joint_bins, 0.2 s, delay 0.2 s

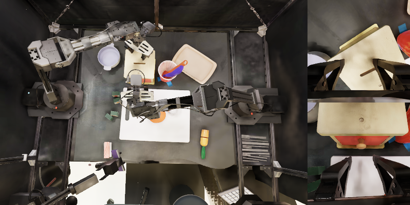R joints 7 45 -30 -40 83 104, 61 70 70, 65 1 -76, 3 -100 2, 45. L joints 28 20 -7 2 77 -30, 216 80 121, 1 0 -100, -53 -84 -1, 58. Camera -201 -18 1019, 20 1 -98, 3 -100 -1

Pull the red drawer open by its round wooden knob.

128 129 127 128 128 127 196 128 128 128 128 128 128 255
